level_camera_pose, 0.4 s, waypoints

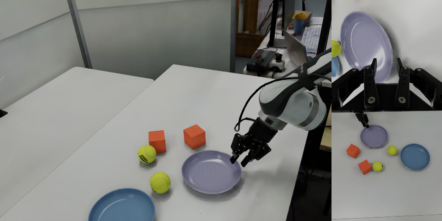R 179 712 747, -54 84 -9, 83 55 13, 44. Camera 760, -5 55 84, 100 9 0
R545678437446584491583555513044

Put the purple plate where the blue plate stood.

R544684437448585491584553513004
